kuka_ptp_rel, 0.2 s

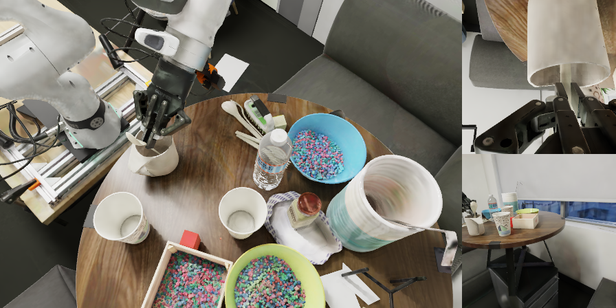R joints -1 -33 33 -148 -31 101 120, 340 19 117, 11 -75 -65, 99 13 1, 12. Camera 660 -93 651, -30 34 -89, 74 67 1

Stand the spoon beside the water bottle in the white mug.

PTP_REL {A1 -0.02, A2 0.12, A3 0.12, A4 -0.32, A5 -0.07, A6 0.42, A7 0.14}
GRIP(26.0)
